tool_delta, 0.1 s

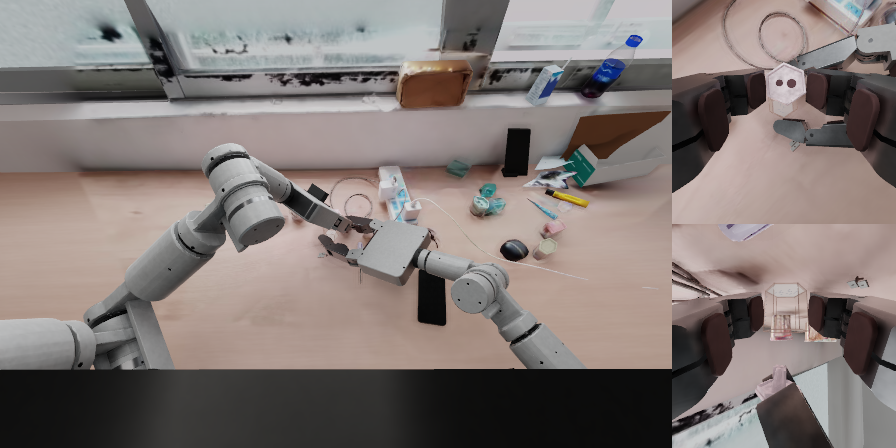R -17 803 471, -74 45 51, -58 -3 -82, 55. L -7 724 474, 32 87 38, 75 1 -66, 42. Base. Head 0 58. Camera 822, 0 85 53, 100 0 0

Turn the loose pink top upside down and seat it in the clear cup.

R500500500500500500499 L501499501500500500499 B500500500 E500499
